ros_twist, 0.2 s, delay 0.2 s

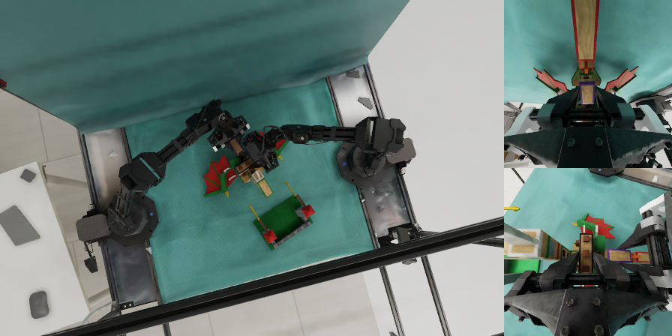R 87 -22 143, -24 64 -73, 94 35 0, 31. L 171 12 123, -35 -14 -93, 36 -93 1, 31. Camera -94 22 1495, 12 -4 -99, -24 -97 1

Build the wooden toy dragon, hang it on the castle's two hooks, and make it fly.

right_twist: {linear: {x: 0.000, y: 0.000, z: 0.000}, angular: {x: 0.00, y: 0.00, z: 0.00}}
right_gripper: {position: 0.000}
left_twist: {linear: {x: -0.008, y: 0.002, z: 0.000}, angular: {x: 0.02, y: 0.05, z: -0.04}}
left_gripper: {position: 0.000}
